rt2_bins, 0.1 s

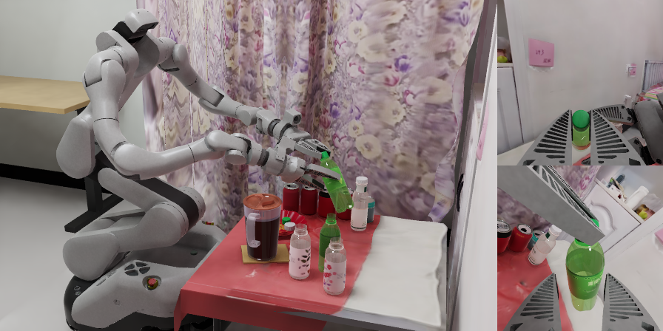R 693 12 257, 77 48 -41, 62 -47 63, 87. L 660 57 337, 81 -57 -11, -58 -82 0, 31. Camera 1035 -1660 930, -33 88 -34, 94 35 0

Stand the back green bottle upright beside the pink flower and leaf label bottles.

0 133 131 125 128 128 128 79 128 128 128 128 128 128 220
